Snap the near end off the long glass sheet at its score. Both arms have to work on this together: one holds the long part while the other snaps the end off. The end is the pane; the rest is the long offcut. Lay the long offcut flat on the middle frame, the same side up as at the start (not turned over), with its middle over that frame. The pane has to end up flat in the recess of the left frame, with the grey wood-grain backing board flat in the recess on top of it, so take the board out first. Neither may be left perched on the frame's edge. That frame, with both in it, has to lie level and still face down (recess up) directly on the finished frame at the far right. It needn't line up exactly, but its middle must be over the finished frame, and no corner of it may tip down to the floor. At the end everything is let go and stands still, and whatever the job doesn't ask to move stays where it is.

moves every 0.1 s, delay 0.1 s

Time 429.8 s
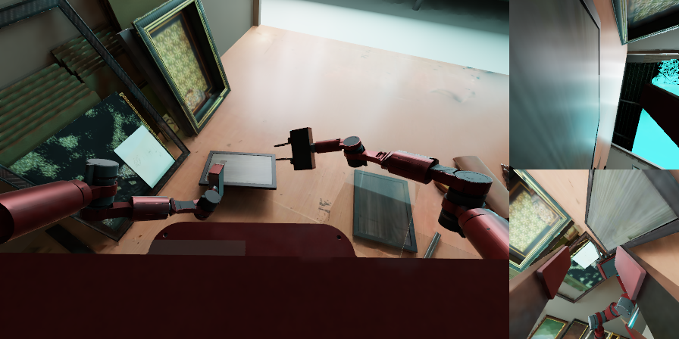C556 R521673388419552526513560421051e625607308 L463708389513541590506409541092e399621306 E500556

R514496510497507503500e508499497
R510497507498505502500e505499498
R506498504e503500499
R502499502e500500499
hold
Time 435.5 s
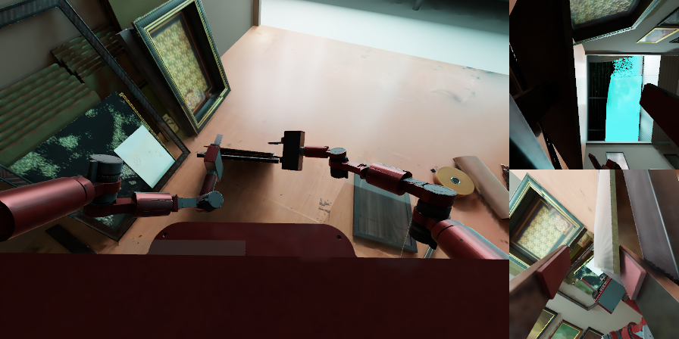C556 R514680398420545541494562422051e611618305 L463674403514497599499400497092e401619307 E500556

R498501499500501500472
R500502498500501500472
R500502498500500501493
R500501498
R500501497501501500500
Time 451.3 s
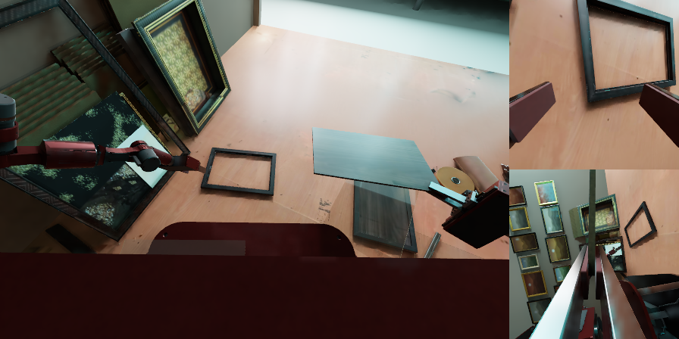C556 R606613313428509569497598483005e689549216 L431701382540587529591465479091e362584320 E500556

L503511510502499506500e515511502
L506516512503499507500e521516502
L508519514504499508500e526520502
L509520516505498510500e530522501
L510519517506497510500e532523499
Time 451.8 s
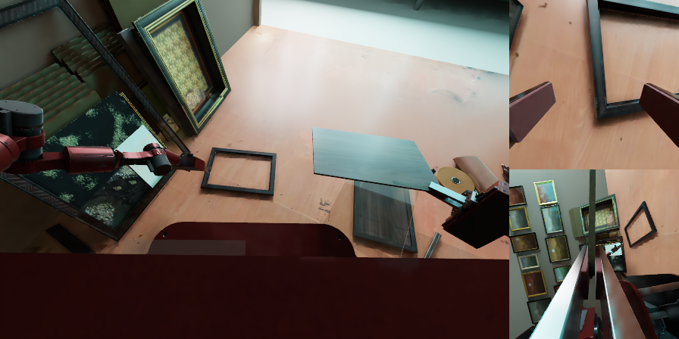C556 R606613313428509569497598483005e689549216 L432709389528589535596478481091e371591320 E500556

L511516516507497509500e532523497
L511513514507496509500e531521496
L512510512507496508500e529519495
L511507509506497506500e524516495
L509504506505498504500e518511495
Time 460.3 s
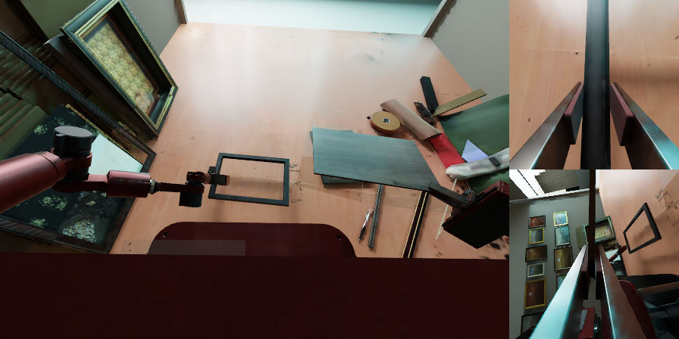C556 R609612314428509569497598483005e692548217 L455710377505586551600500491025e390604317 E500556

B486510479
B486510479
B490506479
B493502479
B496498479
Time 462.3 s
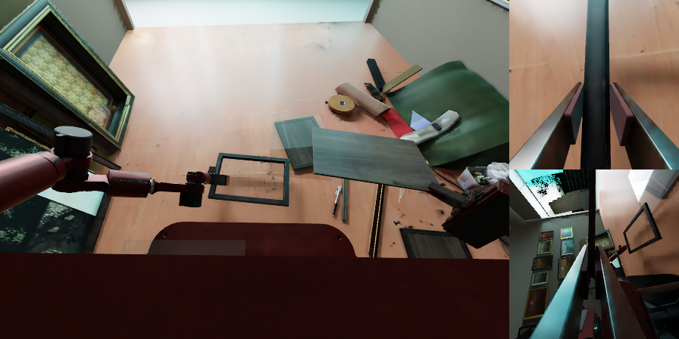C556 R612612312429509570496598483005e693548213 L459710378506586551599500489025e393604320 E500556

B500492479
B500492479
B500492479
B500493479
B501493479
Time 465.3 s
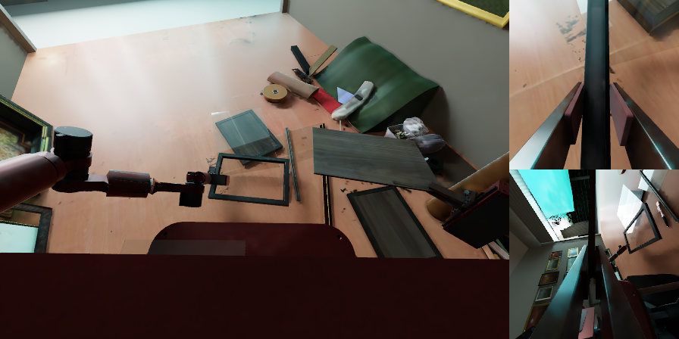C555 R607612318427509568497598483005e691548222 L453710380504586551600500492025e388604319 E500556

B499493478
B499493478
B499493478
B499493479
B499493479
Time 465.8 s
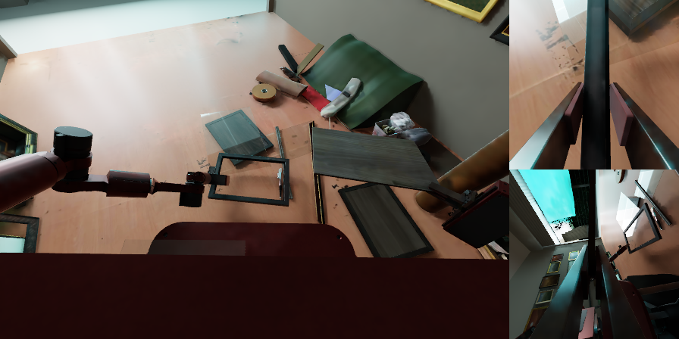C557 R614615310429509570496598483005e696551213 L461713376506586551599500490025e395607316 E500556

B498492479
B498492479
B498492478
B498492478
B499493478
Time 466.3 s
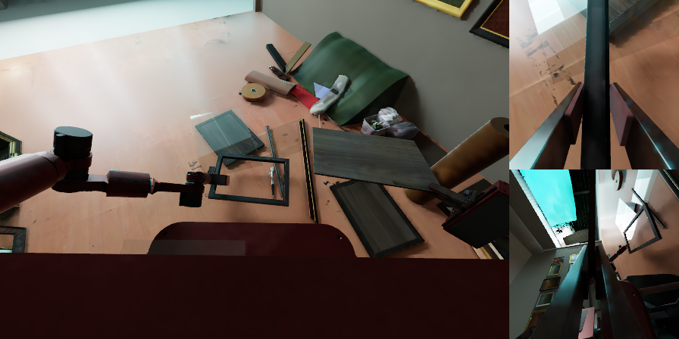C555 R609611313430509570496598483005e689547215 L456709380506586551599500489025e390603322 E500556

B499493479
B499493479
B498492479
B498492479
B498492478
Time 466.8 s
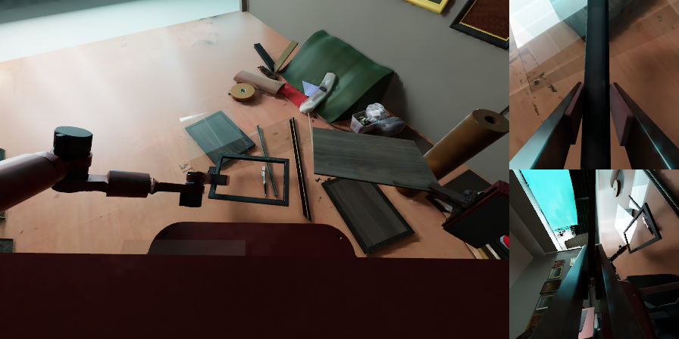C556 R611613316428509569497598483005e695549219 L457712379505586551600500491025e393606318 E500556

B498493478
B499493478
B499493478
B499492479
B498492479
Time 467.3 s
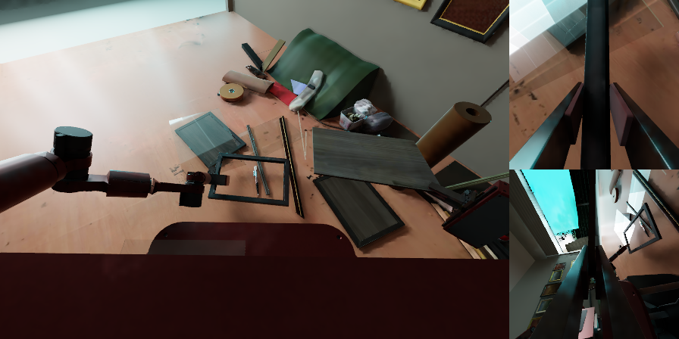C556 R607610312429509569496598483005e689546214 L454708377505586551600500490025e388603317 E500556

B498492479
B498492479
B499492478
B499492478
B499492479
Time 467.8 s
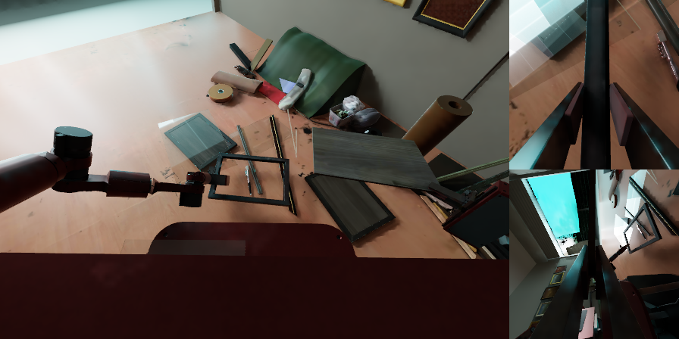C555 R611609315428509569496598483005e694545218 L458707380505586551600500490025e393601320 E500556

B499493479
B499493479
B498493479
B498492478
B498492478
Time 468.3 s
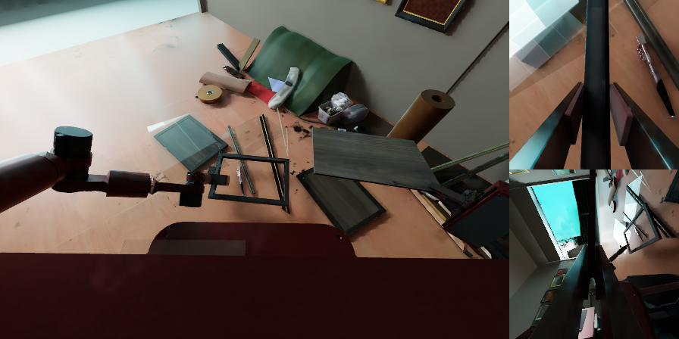C555 R610612316428509569497598483005e693548219 L456710379505586551600500491025e391604319 E500556

B499492478
B499492478
B499492478
B499492479
B499492479
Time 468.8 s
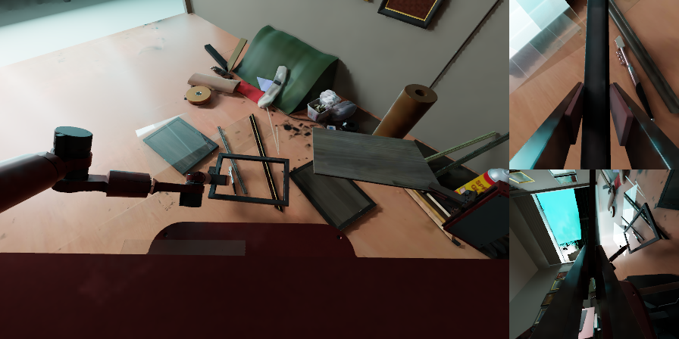C556 R606610314428509569496598483005e688546216 L453708378505586551600500490025e387602318 E500556

B499493479
B499493479
B499493478
B499492478
B499492478
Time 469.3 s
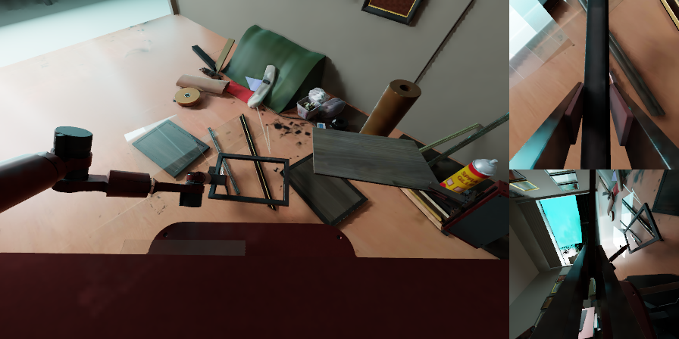C556 R611613312429509569496598483005e694549214 L458712377505586551600500490025e393606317 E500556

B499492478
B499492479
B498492479
B498492479
B499492478
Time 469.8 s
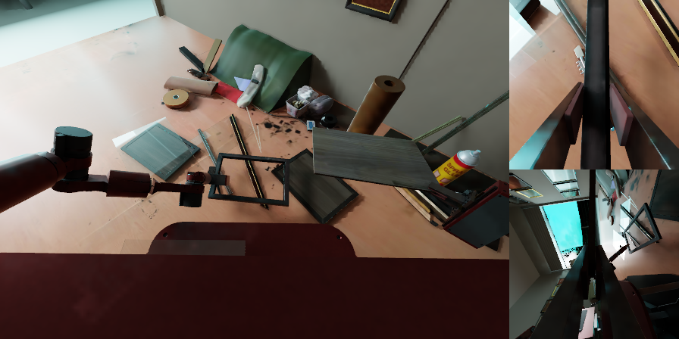C556 R608611315428509569497598483005e690547218 L454709379505586551600500491025e389603319 E500556

B499492479
B499492478
B499492478
B499492478
B499492478
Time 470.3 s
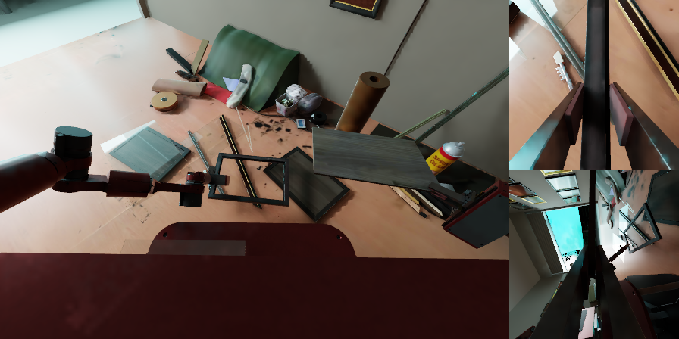C556 R610613313429509569496598483005e692549215 L456711378505586551600500490025e391606318 E500556

B499493479
B499493479
B499492479
B499492479
B499492478
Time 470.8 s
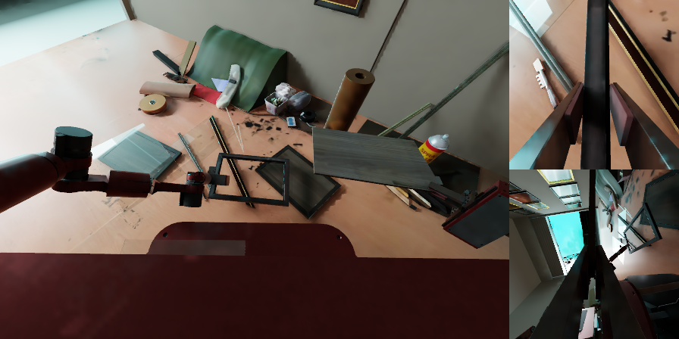C556 R611614314428509569497598483005e694550217 L457713377505586551600500491025e392607317 E500556

B499492478
B499492478
B499492479
B499492479
B499492479
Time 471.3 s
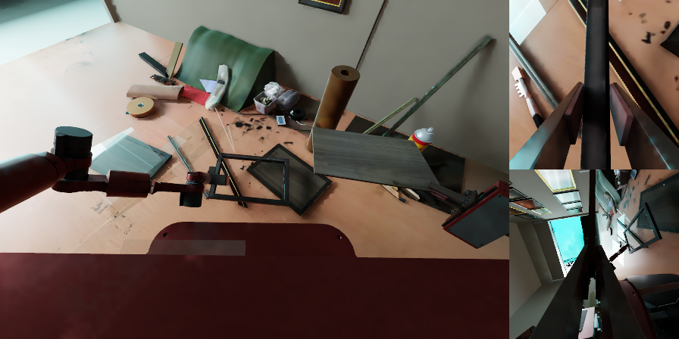C556 R613613314429509570496598483005e694549216 L460711381506586551599500489025e394606322 E500556

B500492479
B500492478
B500492478
B499493478
B499493479
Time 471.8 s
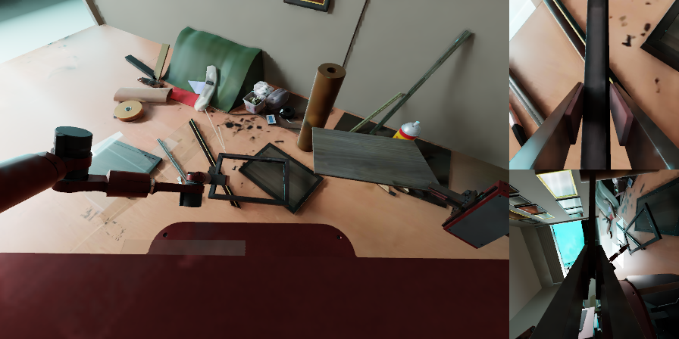C556 R615610316428509569496598483005e698546218 L462708380505586551600500490025e397602321 E500556

B499492479
B499492479
B499492479
B499492478
B500492478
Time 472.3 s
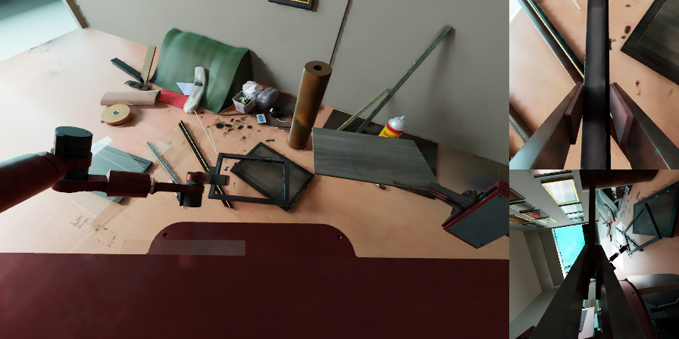C556 R612611312429509570496598483005e693547214 L459709378506586551599500490025e393603318 E500556

B500494484
B500496490
B500497495
hold
hold
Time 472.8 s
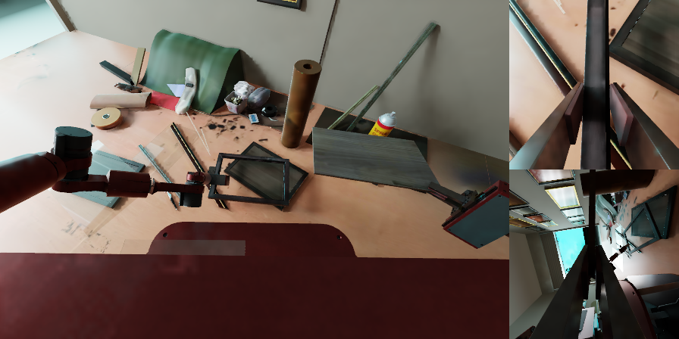C556 R611613315428509569496598483005e694549217 L458711379505586551600500490025e393605320 E500556

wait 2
L505502503
L509505506
L511505506
L512505506
L511505507e519496503
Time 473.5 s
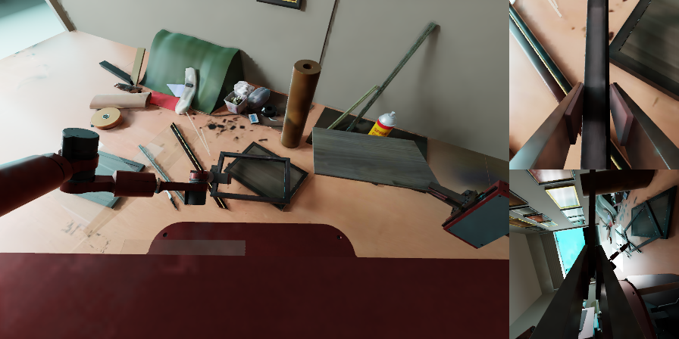C556 R611613315428509569496598483005e694549217 L460712383504585552600501491025e397606319 E500556

L511505507e520495504
L511504506
L510504506
L510505506
L511506506
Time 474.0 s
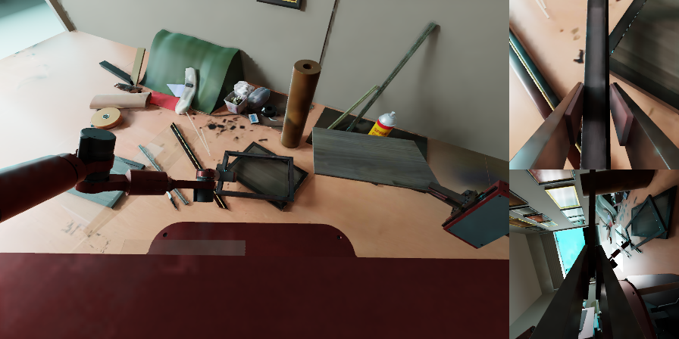C556 R611613315428509569496598483005e694549217 L465715386504585552600501491025e406606319 E500556

L512506506
L512505506
L510505505e518499498
L508506504e516500498
L507506504
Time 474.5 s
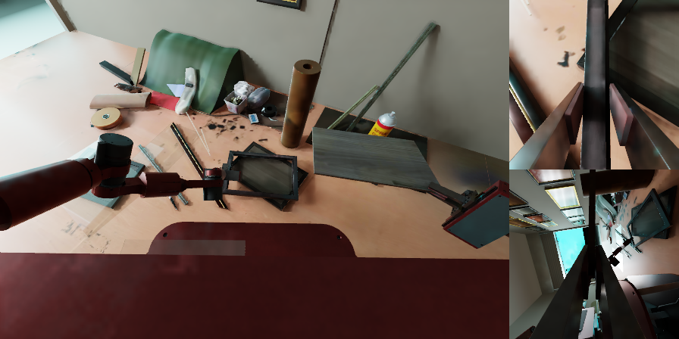C556 R611613315428509569496598483005e694549217 L470719389504586552600500491025e415608317 E500556

L504507501
L502507499
L500504499501500500525
L500500500501500500525
L500499500500500500513
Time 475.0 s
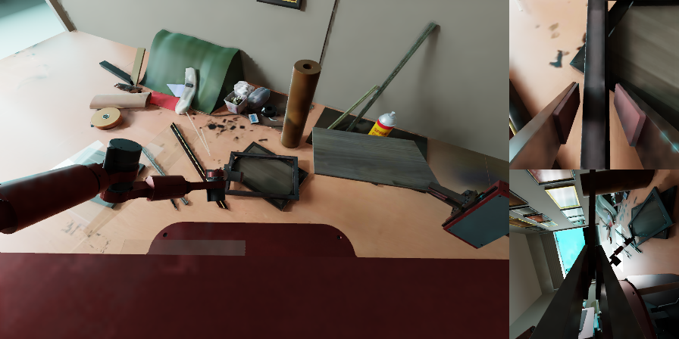C556 R611613315428509569496598483005e694549217 L472721390505585552600499492043e419610315 E500556

hold
hold
hold
L500494500500501500506
L500488500500500500506
L499485501
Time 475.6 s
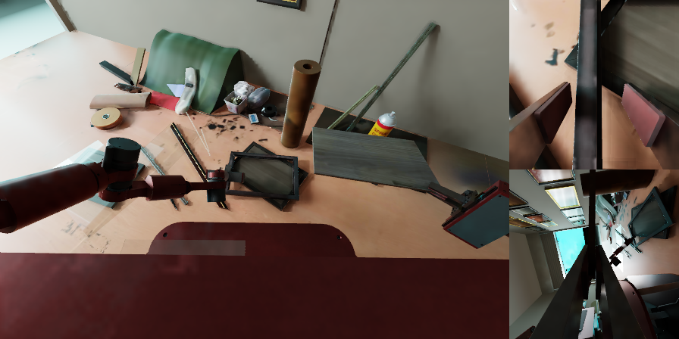C556 R611613315428509569496598483005e694549217 L473720389506585552600499491054e418609316 E500556

L498486502
L499486501
L500485501
L500485501
L499490501
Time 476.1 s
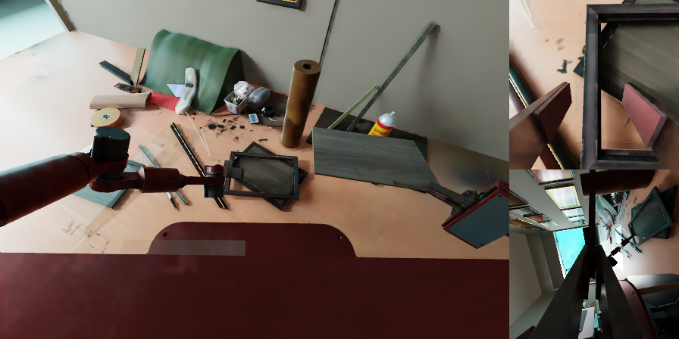C556 R611613315428509569496598483005e694549217 L473713389505585552600499491055e414605320 E500556

L499496500
hold
hold
hold
L499500501500501500500e499499500
L497500502500503499500e494498501
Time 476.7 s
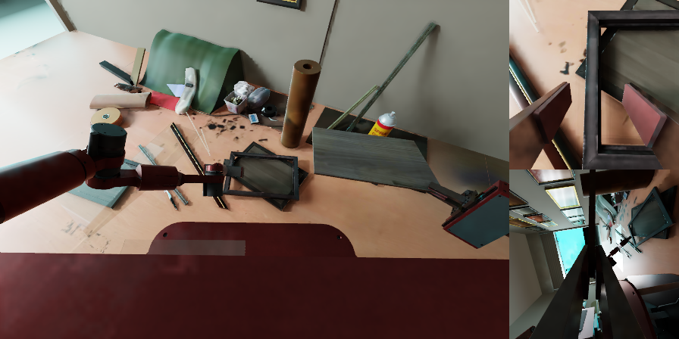C556 R611613315428509569496598483005e694549217 L473711390505585552600499491055e412603321 E500556

L493501503501504498500e486497502
L490502503501506496500e480496503
L486502502500508495500e472495504
L481501500500509495500e467493503
L478501496500510493500e462491503
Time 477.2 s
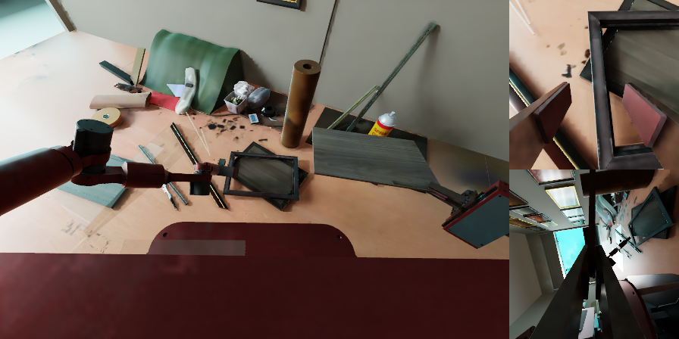C556 R611613315428509569496598483005e694549217 L469711391515584552598493482055e404602322 E500556

L475501490499512492500e457489501
L471499482498513492500e453487499
L469497474496513491500e451484497
L466494466495513490500e449482494
L464490458494512489500e447480490
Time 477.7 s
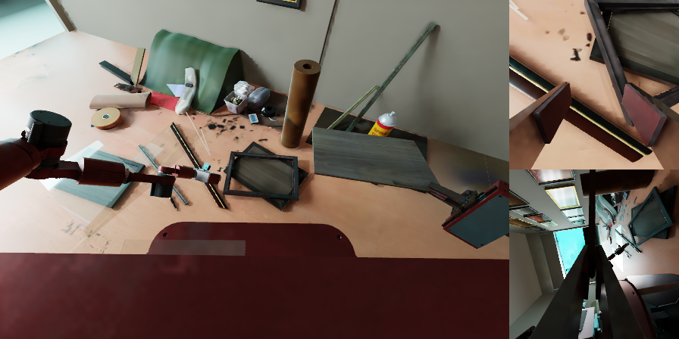C556 R611613315428509569496598483005e694549217 L455711381542581540587475458055e378594322 E500556

L463486450493512488500e447479486
L463480442491511486500e448477483
L464473437489509485500e449475479
L465468432490509486500e451475476
L468461430490507484500e454474473
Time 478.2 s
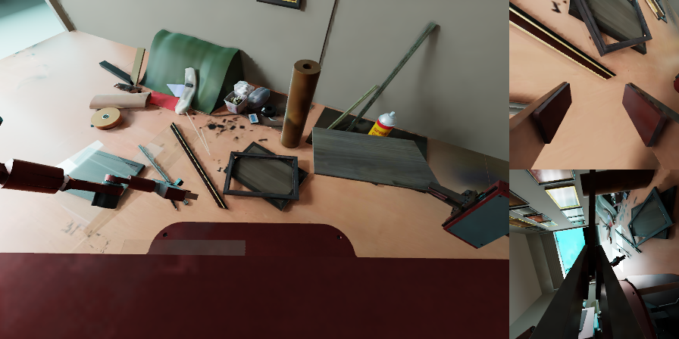C556 R611613315428509569496598483005e694549217 L438702354566573518569450448055e352584315 E500556

L470455431490506483500e457475471
L474451433490505483500e461475469
L477447437490503483500e465477468
L480445442491502483500e469478468
L484445448492501483500e473480469
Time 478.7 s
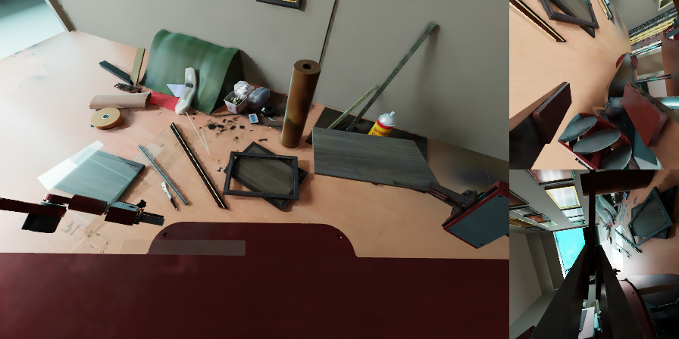C556 R611613315428509569496598483005e694549218 L423677316587549497543422455055e330570300 E500556

L486447455492500484500e477482471
L488451462494500486500e481484473
L491458469495499488500e485486477
L493465477496499490500e489489481
L494474484498499493500e492492486
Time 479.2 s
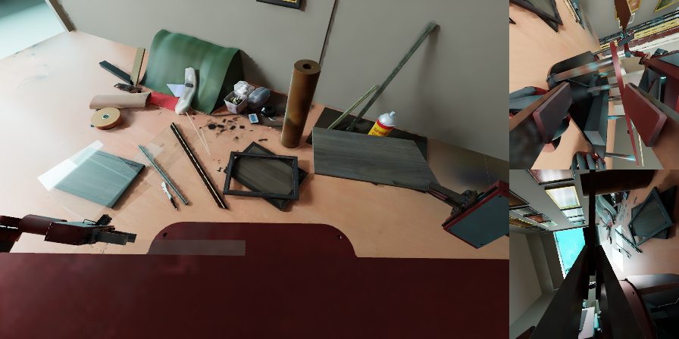C556 R611613315428509569496598483005e694549218 L416648291597521491516407467055e318561285 E500556

L496485491499499496500e496495492
L499495497e499499498
hold
hold
hold
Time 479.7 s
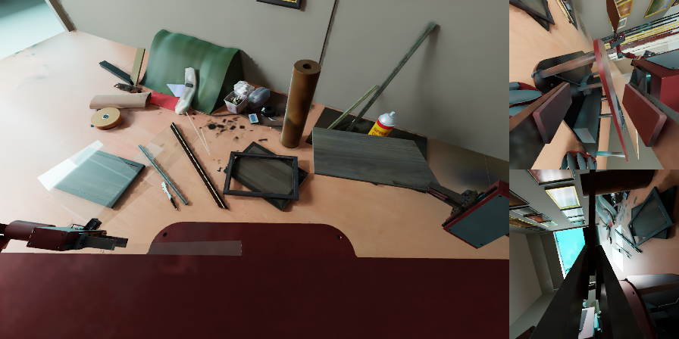C556 R611613315428509569496598483005e694549218 L414643287598516491512406469055e316559282 E500556

hold
L500499499e500501500
L502500495499500498500e500504499
L504501490498499496500e499510497
L506501485497498495500e498514494
L507501481496497494500e498517492
L508501478496496493500e498520490
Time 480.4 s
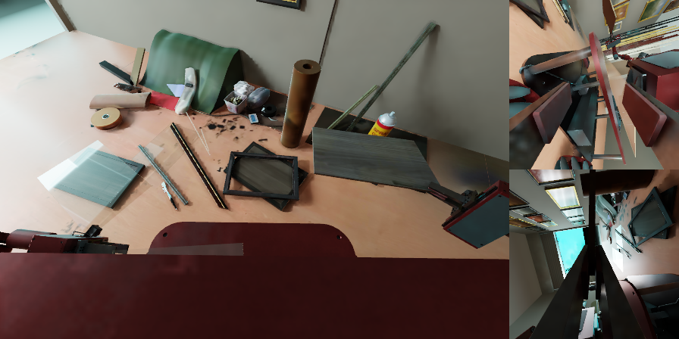C556 R611613315428509569496598483005e694549218 L416643282599509492507404472055e315564280 E500556

L508501475495495493500e497522487
L507500474494494493500e497523483
L506499473494493492500e497523480
L504499471494492492500e497524477
L502499471494491493500e497521474
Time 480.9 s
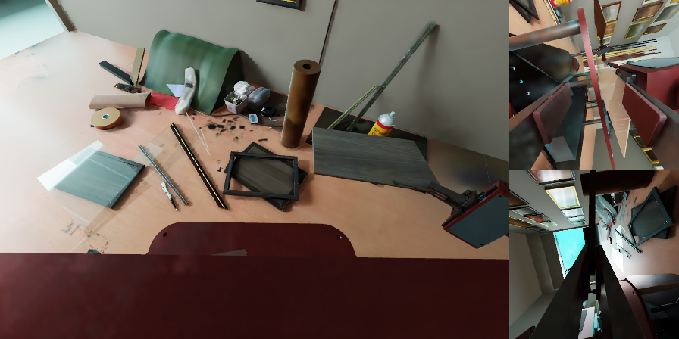C556 R611613315428509569496598483005e694549218 L420643270600496502496402480055e314575273 E500556

L501498471494490494500e497518472
L499498471494489496500e497515471
L497497472494489497500e497512470
L495497473494489497500e497509470
L493497474494489499500e497506470
